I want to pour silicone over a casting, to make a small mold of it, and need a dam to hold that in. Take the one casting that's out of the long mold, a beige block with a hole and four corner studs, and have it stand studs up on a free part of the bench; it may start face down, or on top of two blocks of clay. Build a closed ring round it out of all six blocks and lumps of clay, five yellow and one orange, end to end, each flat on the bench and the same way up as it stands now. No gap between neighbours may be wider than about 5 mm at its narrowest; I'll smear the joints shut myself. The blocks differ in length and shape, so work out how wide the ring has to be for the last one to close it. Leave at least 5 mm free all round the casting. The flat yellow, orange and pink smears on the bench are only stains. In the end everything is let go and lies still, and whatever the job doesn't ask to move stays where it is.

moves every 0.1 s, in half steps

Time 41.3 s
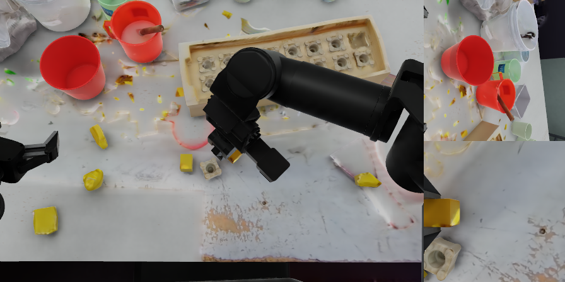C574 R509704305500600500429500429031e570617283 L417663310519557580597503474107e415654190

R490506512502494500500
R489504508500494500500
R495504507
R499504506
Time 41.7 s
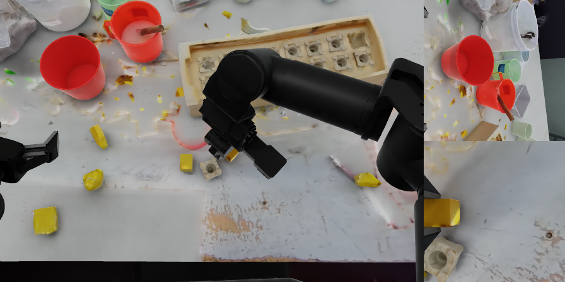C574 R507705306500600500432500427032e567618284 L417663310519557580597503474107e415654190

R501502504
hold
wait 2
R498502502
R498506500
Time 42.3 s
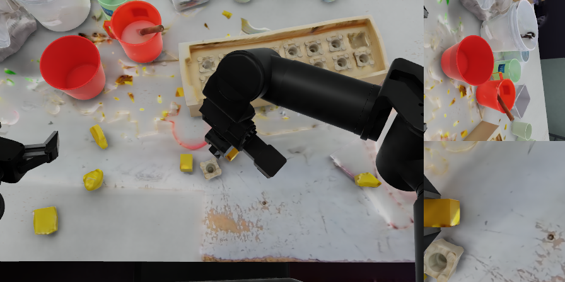C574 R507706307500600500432500427032e567618284 L417663310519557580597503474107e415654190

R498506500
R500504500
R500502502
hold
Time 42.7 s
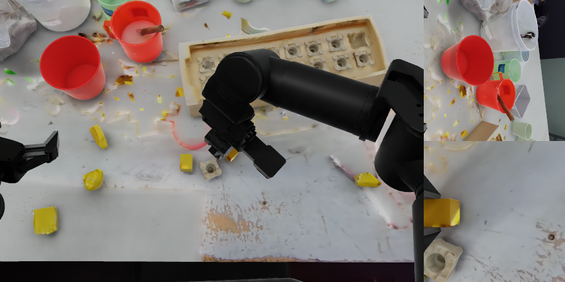C574 R507707307500600500432500427032e567618284 L417663310519557580597503474107e415654190

R500502500500502500514
R500500500500500500508
Re499492504
hold
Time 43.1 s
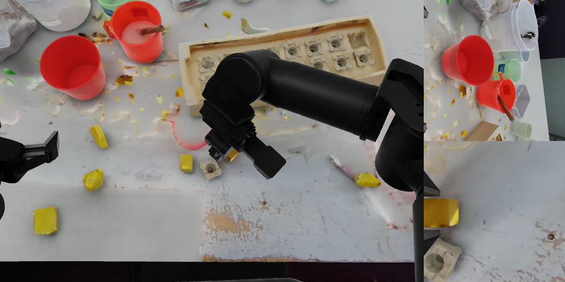C574 R507707306500600500432500427040e567618284 L417663310519557580597503474107e415654190

hold
hold
R498484500
R498468500
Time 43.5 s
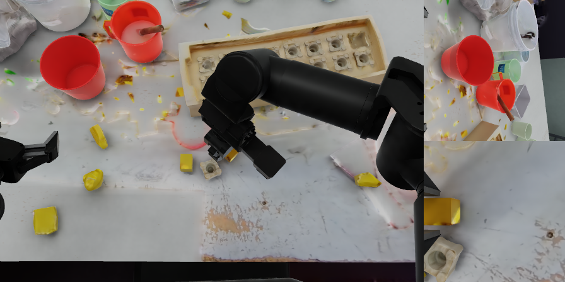C574 R507705306500600499432500427040e568617284 L417663310519557580597503474107e415654190

R528460497500494500500
R555458492500488500500
R569474489502484500500
R567490486502484502500
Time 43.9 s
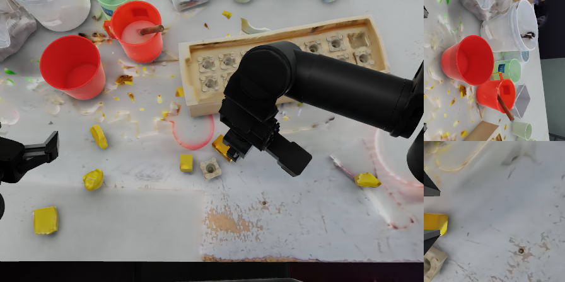C574 R518699304500600500439500421040e577613283 L417663310519557580597503474107e415654190

R566498482500484500500e559476487
R567500480498484500507e555472488
R572496485500482500507
R572498483500484498505
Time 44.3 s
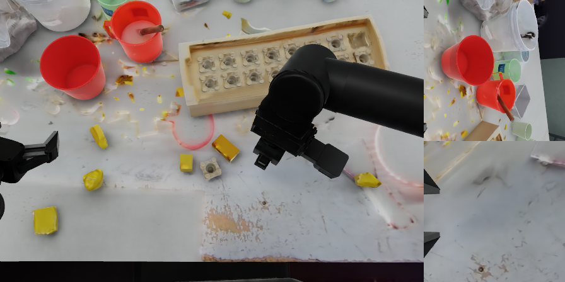C574 R532699301500600500449500414045e589609279 L417663310519557580597503474107e415654190

R568496481500484500506
R567498480500482500506e556464475
R567498480500484500500e555458476
R572496483500484500505
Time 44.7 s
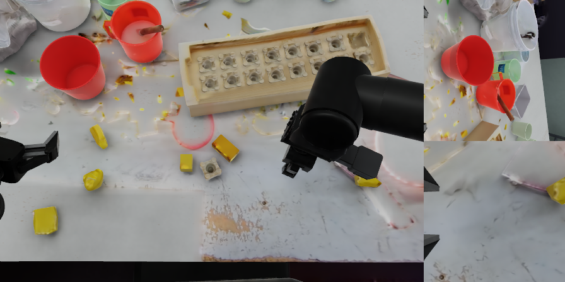C574 R546698298500600500460500408051e600603274 L417663310519557580597503474107e415654190

R574498480500484500500
R569498477500484498500
R567498478498482500500
R569498479498482500500e547458457
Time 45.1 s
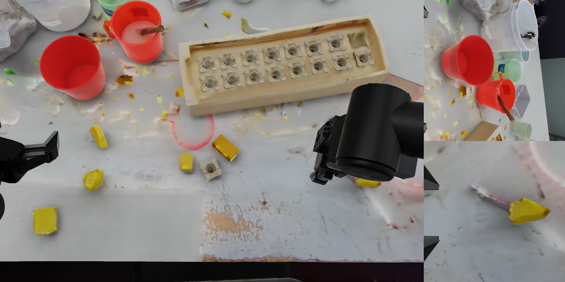C574 R560698294500600500472500404054e611598265 L417663310519557580597503474107e415654190

R571498477500484498500e545460455
R571498479500484498500
R567498478498486500500
R559498479498488500500
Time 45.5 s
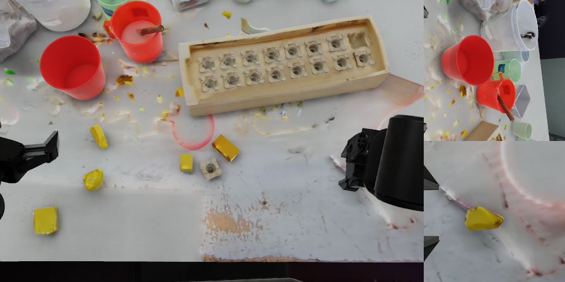C574 R574698291500600501484501401054e619592255 L417663310519557580597503474107e415654190

R542500484498492500500
R534500486498492500500
R530500488500492500500
R528500489498494500500
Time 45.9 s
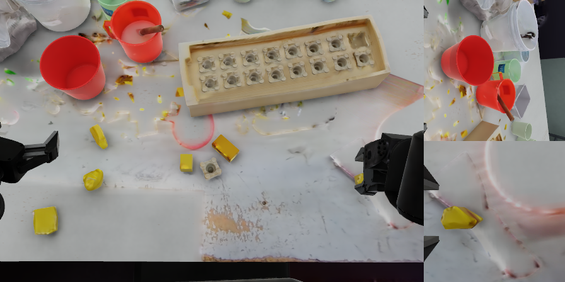C574 R581698289500600501490501401054e623590248 L417663310519557580597503474107e415654190

R521500490
R517500493500498500500
R515500493500496500500
R515500491
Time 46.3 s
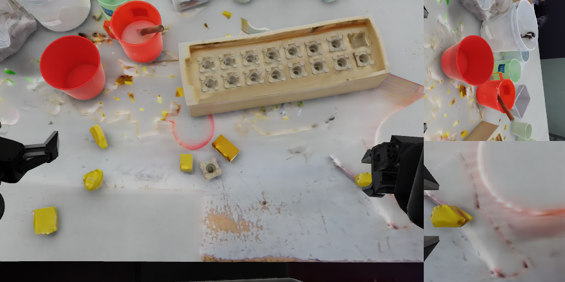C574 R585698288500600501492501400054e625589244 L417663310519557580597503474107e415654190

R515500493498496500500
R513500494
R509500494
R504500497
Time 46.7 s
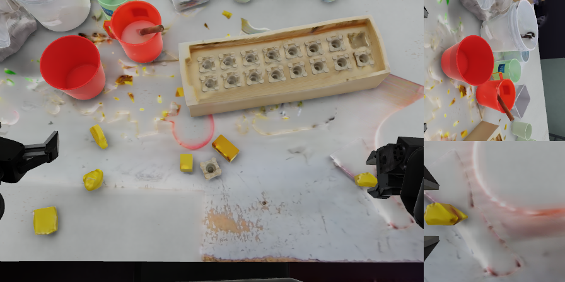C574 R587698287500600500494500400054e626589241 L417663310519557580597503474107e415654190

hold
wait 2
R500514498
R500526498
R501534496498500500494
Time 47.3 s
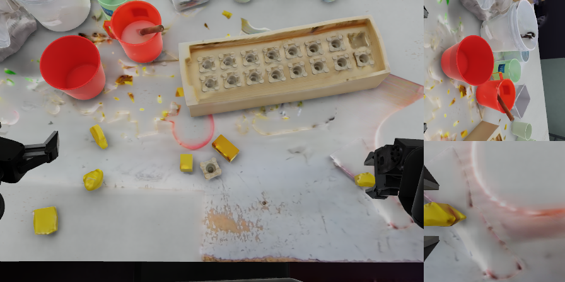C574 R586701288500600500494500400054e625590243 L417663310519557580597503474107e415654190

R501534496500500500494
R501520496500500500488
R499508496498500500488
R500502500500500500488
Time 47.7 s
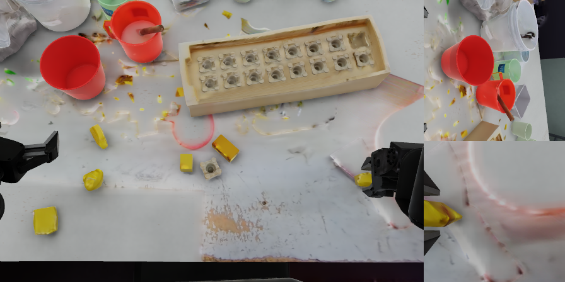C574 R587704287500600500494500400040e625591245 L417663310519557580597503474107e415654190

R500500498500500500488
R500500498500500500488
R500500498500500500488
R500500500500500500488
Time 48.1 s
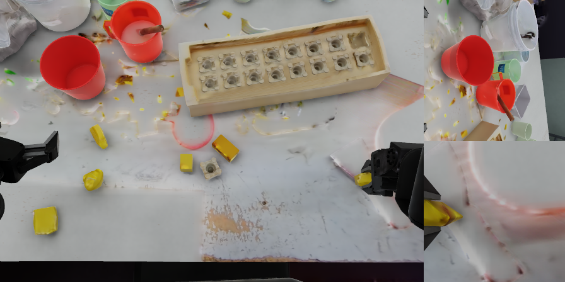C574 R587704287500600500494500400030e625591245 L417663310519557580597503474107e415654190

R500500500500500500494
R500500500500500500494
R500500500500500500494
R500500500500500500504
R500494500
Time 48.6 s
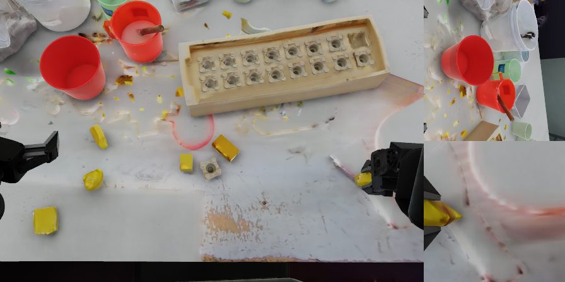C574 R587704287500600500494500400030e625591245 L417663310519557580597503474107e415654190

R500488500
R470470501500504500500
R441458501500508500500
R422466508502508502500
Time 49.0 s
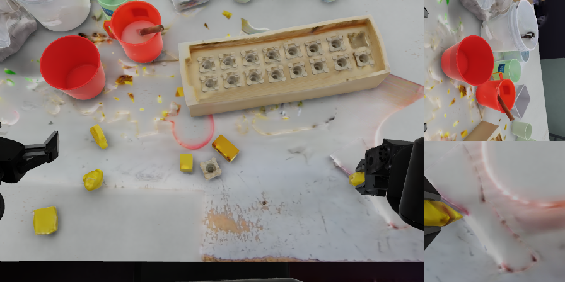C574 R579699287500600500489500401030e623590248 L417663310519557580597503474107e415654190

R424484506500508500500
R423492504500508500500
R448496503
R450496503500506502500
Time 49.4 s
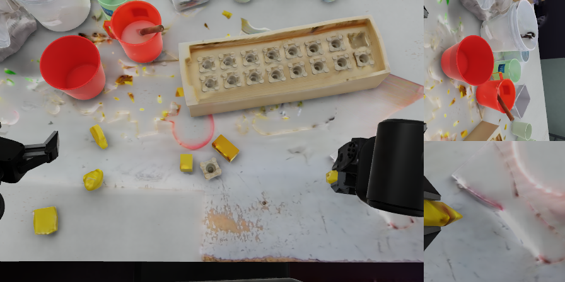C574 R567697287500600500483500401030e617593259 L417663310519557580597503474107e415654190

R439494501500510500500
R424492506500510500500
R450496505500506502500
R450496505500506502500
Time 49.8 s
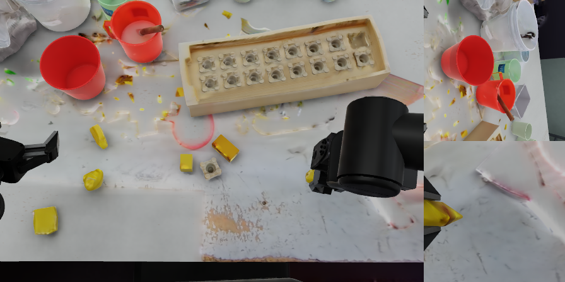C574 R555695287500600500477500403030e610597267 L417663310519557580597503474107e415654190

R439496501500510500500
R422494506500510502500e444506551
R450496505500508500500e460490538
R457494510502508498500
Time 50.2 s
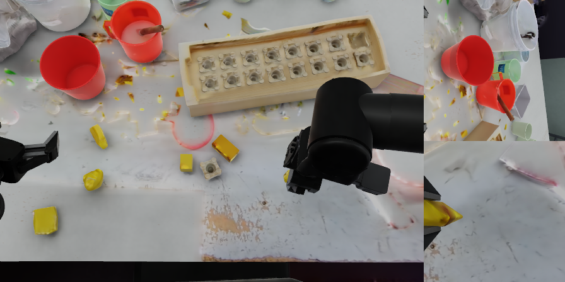C574 R543694287500600499470500405030e601599275 L417663310519557580597503474107e415654190

R442494505502510500500
R426494505500510502500
R452496503500506500500
R452496505502506500500e458490526
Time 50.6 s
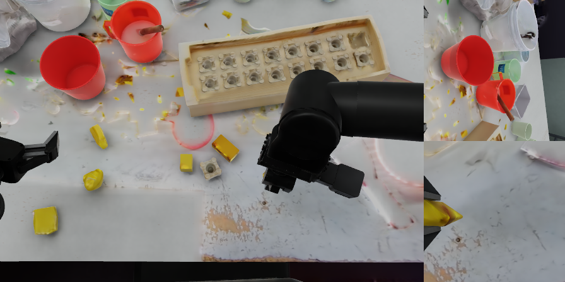C574 R531693287500600500465500406030e592600280 L417663310519557580597503474107e415654190

R438494503500510500500e449490530
R430492507500510500500
R454496506502508500500
R454496504502508500500
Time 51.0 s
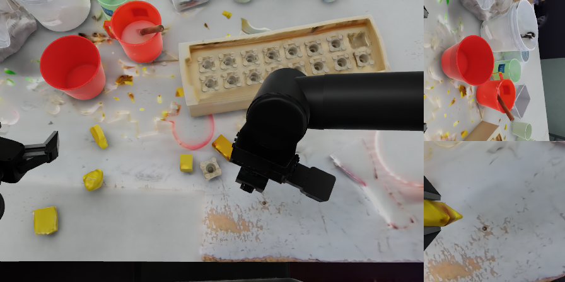C574 R519692287500600500458500409030e582599285 L417663310519557580597503474107e415654190

R440494503500510500500
R428492505500510500500
R454494504502508500500
R454496504502508500500
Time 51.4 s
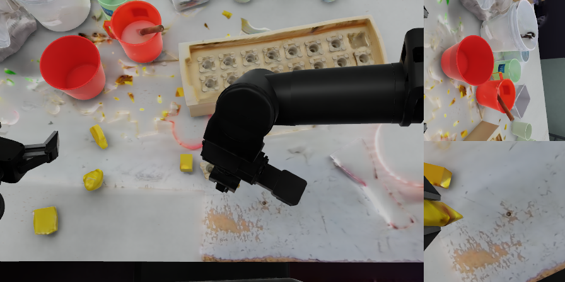C574 R507691287500600500453500412030e572600288 L417663310519557580597503474107e415654190

R440494505500510498500
R426492505500510500500
R452496507502508500500e464514503
R458510504502508500500e465526498
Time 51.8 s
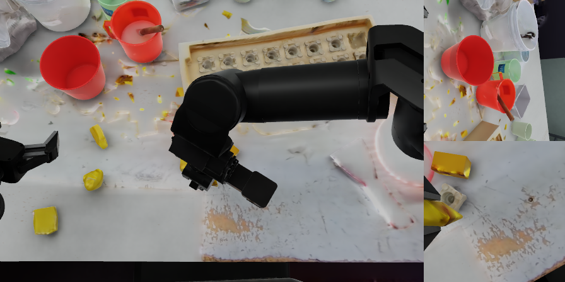C574 R496691288500600500447500415030e563601290 L417663310519557580597503474107e415654190

R449520499498508500500
R451518497498506500500
R476524500
R494532501e494536491
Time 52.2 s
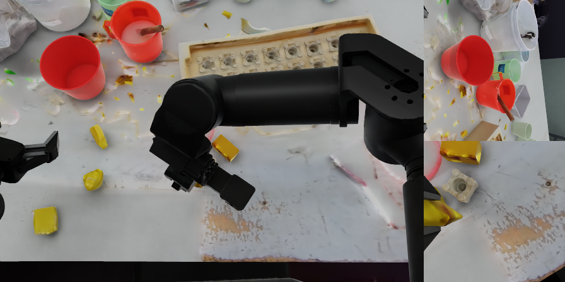C574 R489695288500600500445500417030e556605289 L417663310519557580597503474107e415654190

R502532500e500538490
R497518496
R498512498
R498512500
